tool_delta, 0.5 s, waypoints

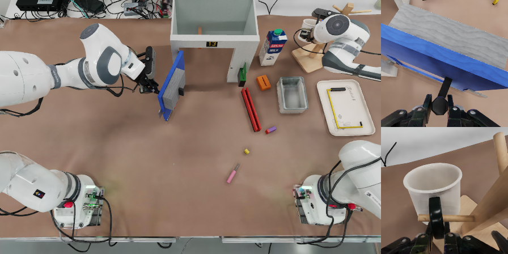R 591 901 808, 21 81 55, 94 -2 -33, 17. L -159 833 492, 42 91 -1, 4 -3 -100, 23. Camera 1043, -1 94 35, 100 1 0

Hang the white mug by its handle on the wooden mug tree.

R490497507503499500520 L490492495501499499477
